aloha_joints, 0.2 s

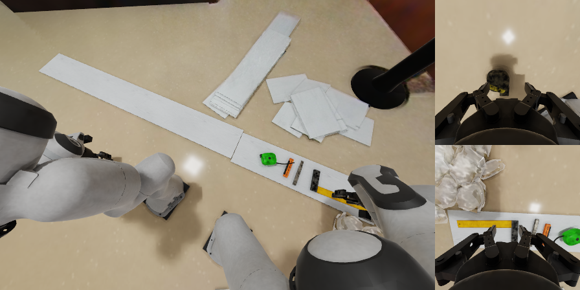R joints -33 3 -5 -135 1 138 85, 395 -516 165, 1 0 -100, -18 98 0, 55. L joints 74 -8 30 -159 17 146 -4, -89 550 99, -8 -11 -99, 74 -67 2, 85. Camera 113 -41 830, 28 18 -94, 54 -84 0
[1.284, -0.134, 0.529, -2.768, 0.303, 2.543, -0.072, 1.00, -0.577, 0.054, -0.093, -2.359, 0.013, 2.415, 1.488, 0.65]

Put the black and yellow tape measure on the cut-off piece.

[1.298, -0.028, 0.573, -2.705, 0.257, 2.591, 0.009, 1.00, -0.577, 0.054, -0.093, -2.359, 0.013, 2.415, 1.488, 0.65]
